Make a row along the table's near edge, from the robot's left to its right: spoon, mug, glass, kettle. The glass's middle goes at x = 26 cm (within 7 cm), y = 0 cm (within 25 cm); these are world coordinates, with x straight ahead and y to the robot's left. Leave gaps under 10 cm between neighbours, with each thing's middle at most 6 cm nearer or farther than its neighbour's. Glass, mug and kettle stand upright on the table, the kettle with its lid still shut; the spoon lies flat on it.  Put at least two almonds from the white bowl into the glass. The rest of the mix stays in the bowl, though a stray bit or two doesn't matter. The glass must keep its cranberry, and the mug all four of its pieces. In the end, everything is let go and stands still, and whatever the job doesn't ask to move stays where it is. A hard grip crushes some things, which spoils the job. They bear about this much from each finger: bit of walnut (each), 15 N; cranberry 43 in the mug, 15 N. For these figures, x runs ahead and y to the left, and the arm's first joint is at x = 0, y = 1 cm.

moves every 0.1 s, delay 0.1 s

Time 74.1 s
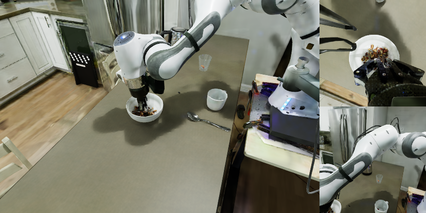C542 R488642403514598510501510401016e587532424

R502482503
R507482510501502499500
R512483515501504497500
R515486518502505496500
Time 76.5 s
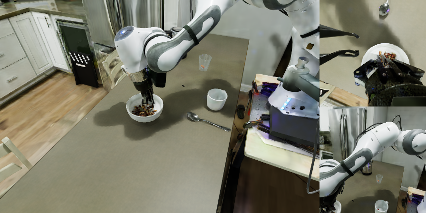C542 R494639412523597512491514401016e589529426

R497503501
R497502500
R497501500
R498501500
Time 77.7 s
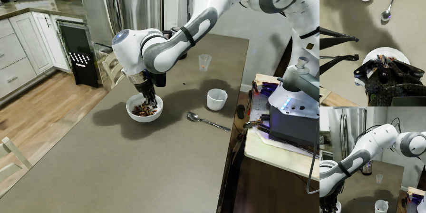C542 R499641412532594512496514401016e587533426

R502510495501498489500
R498510496501499493500
R497506497501499495500
R497505498501500497500
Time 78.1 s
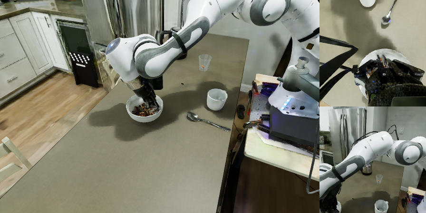C542 R500644411541590512500513401016e583541425

R497505499502500497500
R498503499502500497500
R499503499502500497500
R499504500
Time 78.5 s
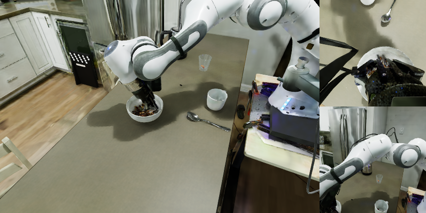C542 R499646411542590512501513401016e581544425

R499502500
hold
hold
hold
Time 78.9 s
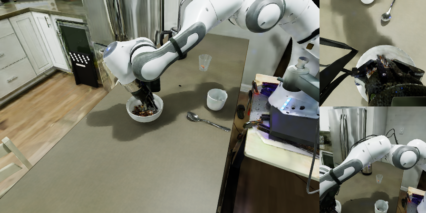C542 R498647411542590511501512401016e581546425

R502500500
hold
hold
hold
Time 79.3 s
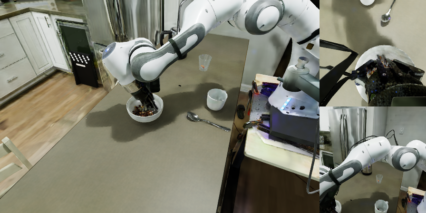C542 R499647411544589512501513401016e580547424

hold
hold
hold
hold
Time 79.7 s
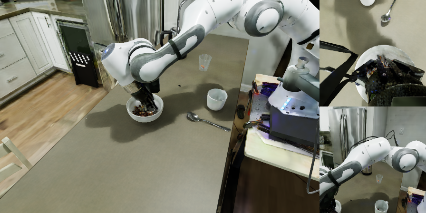C542 R499647411544589513501514401016e580548424

R500501501500500501484
R500501501500500501484
R500500501500500501488
R500500501500500501489
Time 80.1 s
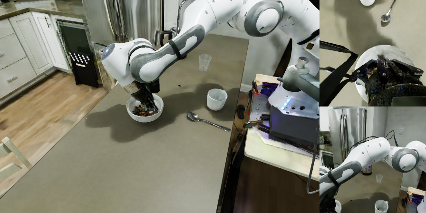C542 R499647411544589513501514401011e580548424

R500500501500500501489
R500500501500500501489
hold
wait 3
R501493501
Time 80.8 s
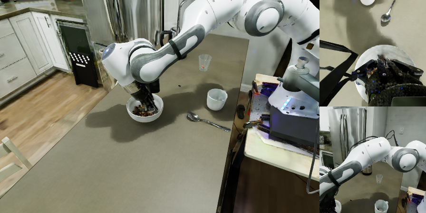C542 R498647411544589513501514401011e580548424

R501486501
R501474501
R501462500
R502453500
